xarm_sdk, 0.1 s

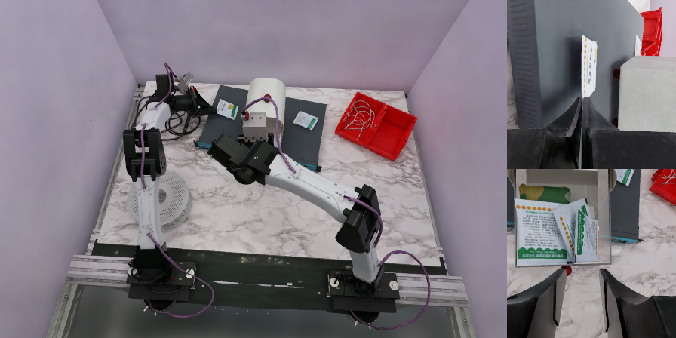R 314 12 235, 82 -19 -54, -9 -97 21, 39. L 588 210 76, 47 -78 -42, -7 -51 86, 2. Camera -143 15 1004, 46 3 -89, 6 -100 0
right.set_servo_cartesian([313.9, 11.8, 235.4, 158.8, -54.5, 12.2])
right.set_gripper_position(378)
left.set_servo_cartesian([588.2, 210.5, 75.6, 116.3, -17.3, 22.7])
left.set_gripper_position(17)

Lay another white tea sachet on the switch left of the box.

right.set_servo_cartesian([314.0, 11.6, 236.3, 159.3, -54.5, 11.9])
right.set_gripper_position(379)
left.set_servo_cartesian([587.7, 210.4, 75.5, 116.3, -17.3, 22.6])
left.set_gripper_position(0)
